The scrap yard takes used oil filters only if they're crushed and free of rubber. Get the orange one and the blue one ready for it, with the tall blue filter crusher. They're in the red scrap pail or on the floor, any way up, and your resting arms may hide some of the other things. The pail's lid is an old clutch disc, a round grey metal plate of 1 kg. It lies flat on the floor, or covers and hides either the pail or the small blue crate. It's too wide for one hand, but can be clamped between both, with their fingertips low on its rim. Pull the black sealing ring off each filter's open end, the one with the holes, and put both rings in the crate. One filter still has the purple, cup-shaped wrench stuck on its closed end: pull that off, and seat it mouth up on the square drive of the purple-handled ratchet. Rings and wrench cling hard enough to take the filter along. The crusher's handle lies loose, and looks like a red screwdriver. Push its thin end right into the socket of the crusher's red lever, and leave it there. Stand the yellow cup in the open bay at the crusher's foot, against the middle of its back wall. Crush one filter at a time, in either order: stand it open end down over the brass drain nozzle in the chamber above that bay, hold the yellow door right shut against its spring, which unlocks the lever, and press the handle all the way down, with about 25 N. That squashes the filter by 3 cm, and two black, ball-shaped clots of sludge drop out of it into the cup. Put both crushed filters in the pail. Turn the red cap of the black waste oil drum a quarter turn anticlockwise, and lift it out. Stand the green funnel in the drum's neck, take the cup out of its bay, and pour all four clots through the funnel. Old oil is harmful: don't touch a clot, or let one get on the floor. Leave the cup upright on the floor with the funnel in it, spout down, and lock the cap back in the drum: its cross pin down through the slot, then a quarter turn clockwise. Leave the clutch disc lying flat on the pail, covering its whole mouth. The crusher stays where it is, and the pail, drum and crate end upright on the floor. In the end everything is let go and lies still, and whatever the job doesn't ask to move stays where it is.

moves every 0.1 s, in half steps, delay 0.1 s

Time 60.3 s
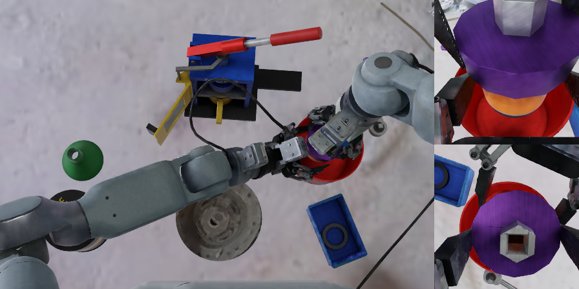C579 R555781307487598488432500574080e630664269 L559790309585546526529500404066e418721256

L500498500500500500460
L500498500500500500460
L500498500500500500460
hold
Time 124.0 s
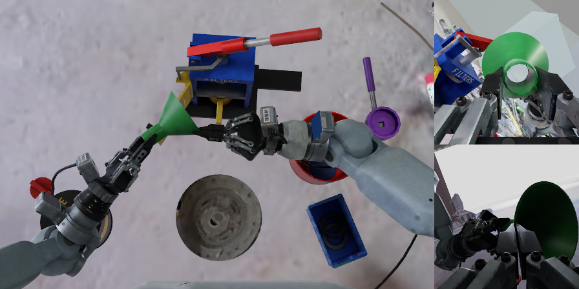C579 R487744307401485506502524597003e614712244 L471748308565477572528419449030e377692225

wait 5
L500500500500500500525
L500500498500500500525
L500500500500500500521
L500500500500500500507e502506482
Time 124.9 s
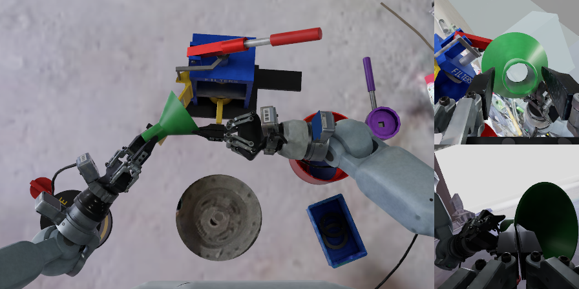C579 R487743307401485505502524597003e615712244 L471748308565477572528419449053e377693224

L491504491e501504472
L480508482
R489504491506496495498 L454520469499498508500
R478510482513494492498 L431530461498498518500
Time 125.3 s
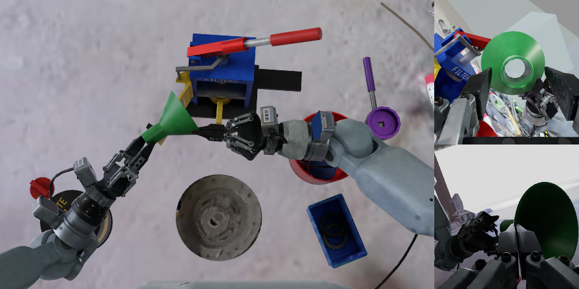C579 R486744307401486504501522597003e614712245 L467749305565477572529419448054e376690221

R453518461529488487498 L409544482494500537500
R433526441540482481498 L402548505492500551500e465416490
R422522432546478479498 L397542518494500555500e467412494
R420524431548478478498 L401540517494498553500
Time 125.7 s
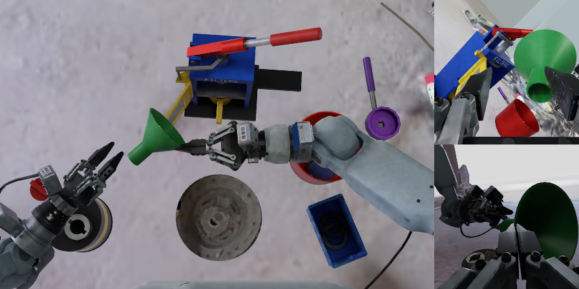C579 R475750296400501491491495599003e611713248 L447759304568503573554431452054e370675220

R418522431548476478498e468518516 L401542515494498553486
R417524429548476478498e463522514 L403540515494500553486
R418520433548480480498 L403542515492500555490
R419522429548478478498 L403540517492500553500
